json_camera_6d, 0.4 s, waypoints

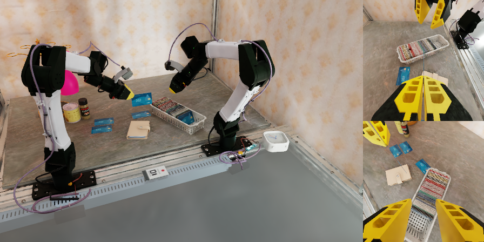R -30 -141 1222, -59 55 59, 34 -50 80, 45. L -208 -107 1186, 79 35 50, 31 48 -82, 1. Camera 694, 0 -85 -53
{"right": {"position": [-0.030, -0.141, 1.222], "rotation": [-0.732, -0.672, -0.110, 0.338, -0.499, 0.798], "gripper": 0.045}, "left": {"position": [-0.208, -0.107, 1.186], "rotation": [0.528, -0.804, -0.274, 0.306, 0.481, -0.822], "gripper": 0.001}}

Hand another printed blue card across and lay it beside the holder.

{"right": {"position": [-0.070, -0.145, 1.201], "rotation": [-0.743, -0.583, -0.327, -0.020, -0.470, 0.883], "gripper": 0.044}, "left": {"position": [-0.208, -0.092, 1.188], "rotation": [0.522, -0.822, -0.228, 0.280, 0.418, -0.864], "gripper": 0.000}}
